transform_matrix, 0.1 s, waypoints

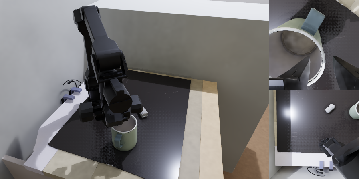R 171 -208 108, -3 3 -100, -85 -53 1, 28. Camera 374 -613 566, -24 78 -58, 95 30 0
matrix: 0.531 -0.847 -0.030 0.171 -0.846 -0.531 0.033 -0.208 -0.044 0.008 -0.999 0.108; gripper: 0.028

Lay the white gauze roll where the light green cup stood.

matrix: 0.526 -0.850 -0.029 0.186 -0.850 -0.527 0.026 -0.184 -0.037 0.011 -0.999 0.141; gripper: 0.037
